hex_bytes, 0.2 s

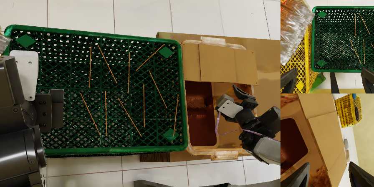R 572 808 228, -11 51 85, 25 -82 52, 54. L -67 541 112, -3 88 47, 100 0 6, 90. Camera 862, 28 93 24, 96 -29 0

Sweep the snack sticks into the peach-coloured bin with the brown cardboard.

7846FB8C57B48736F66B0800800800800800800000
